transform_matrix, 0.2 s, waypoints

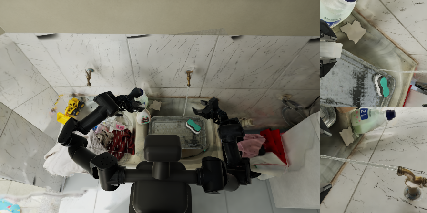R 477 -229 226, 67 62 -41, 67 -74 0, 71. L 469 136 210, 29 -58 -77, -89 -45 0, 29. Camera -147 -4 1326, 49 1 -87, 2 -100 0
right matrix: 0.306 0.675 0.672 0.477 0.276 -0.738 0.616 -0.229 0.911 -0.003 -0.412 0.226; gripper: 0.071
left matrix: 0.342 -0.895 0.287 0.469 -0.685 -0.446 -0.575 0.136 0.643 0.000 -0.766 0.210; gripper: 0.029

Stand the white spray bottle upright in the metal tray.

right matrix: 0.307 0.674 0.672 0.477 0.276 -0.738 0.615 -0.229 0.911 -0.004 -0.413 0.226; gripper: 0.072
left matrix: 0.342 -0.895 0.287 0.469 -0.685 -0.446 -0.576 0.136 0.643 0.000 -0.766 0.210; gripper: 0.000
